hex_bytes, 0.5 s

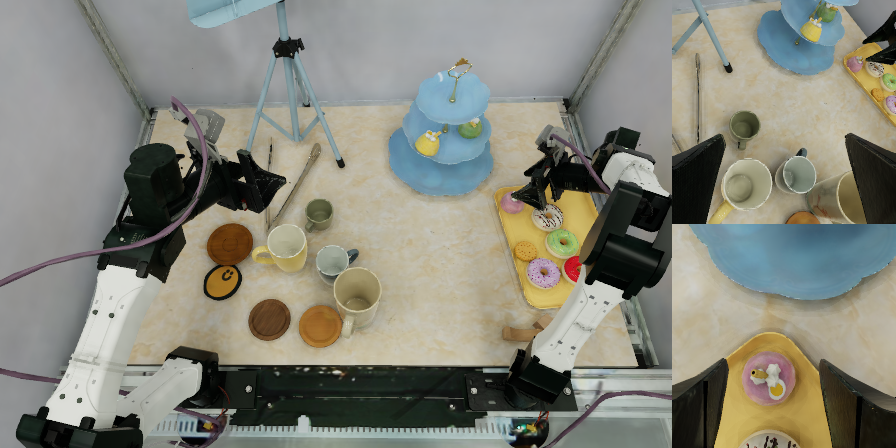R 387 863 587, -72 48 51, 57 -1 82, 65. L -148 625 452, 63 25 74, 77 -37 -53, 89. Camera 950, -3 87 49, 100 4 0

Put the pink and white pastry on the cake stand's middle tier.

8028027FC8057F67EF438800800800800800800016
